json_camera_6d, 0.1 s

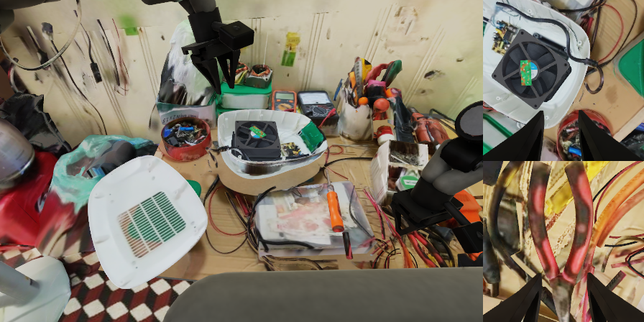R 360 143 513, 4 78 63, -96 20 -19, 40. L -36 -155 494, 24 81 53, -79 48 -38, 30. Base. Camera 500, -1 -69 -73
{"right": {"position": [0.360, 0.143, 0.513], "rotation": [0.274, 0.596, -0.755, -0.961, 0.204, -0.188], "gripper": 0.040}, "left": {"position": [-0.036, -0.155, 0.494], "rotation": [0.569, 0.328, -0.754, -0.787, 0.485, -0.382], "gripper": 0.030}, "base": [0.000, 0.000, 0.000]}

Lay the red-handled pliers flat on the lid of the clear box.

{"right": {"position": [0.360, 0.146, 0.516], "rotation": [0.276, 0.595, -0.755, -0.960, 0.203, -0.191], "gripper": 0.000}, "left": {"position": [-0.036, -0.155, 0.494], "rotation": [0.569, 0.328, -0.754, -0.786, 0.485, -0.382], "gripper": 0.030}, "base": [0.000, 0.000, 0.000]}
